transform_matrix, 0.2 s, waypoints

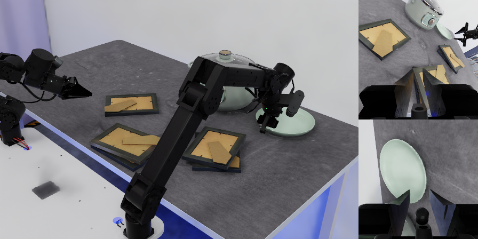R 581 -308 78, 55 12 -82, -81 -15 -57, 35. L 205 160 141, 78 -41 -46, -12 -84 53, 17. Camera -496 -897 772, 63 59 -50, 68 -73 1
right matrix: 0.194 -0.810 0.554 0.581 -0.981 -0.150 0.124 -0.308 -0.018 -0.567 -0.823 0.078; gripper: 0.035
left matrix: 0.607 -0.124 0.785 0.205 0.362 -0.836 -0.412 0.160 0.707 0.534 -0.463 0.141; gripper: 0.017

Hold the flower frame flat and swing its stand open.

right matrix: 0.254 -0.853 0.455 0.530 -0.959 -0.161 0.234 -0.274 -0.127 -0.496 -0.859 0.095; gripper: 0.036
left matrix: 0.610 -0.084 0.788 0.198 0.398 -0.828 -0.396 0.105 0.686 0.555 -0.471 0.120; gripper: 0.000
